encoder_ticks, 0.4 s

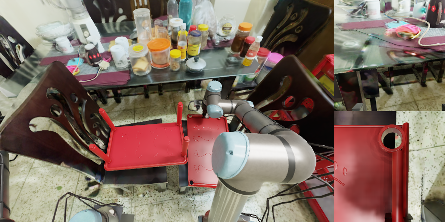R joints 87 -63 96 -127 -90 88, 645 -222 79, 8 0 -100, 100 -1 8, 15. L joints 139 -100 113 -150 -130 -148, 374 703 436, 85 1 -52, 0 -100 -2, 87. Camera 61 -20 909, 60 6 -80, 6 -100 -3
3042,1326,3140,607,1027,3049,15,3634,911,3329,340,566,363,87

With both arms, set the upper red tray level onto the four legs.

3031,1178,3184,585,1035,3040,0,3657,906,3250,441,574,335,87
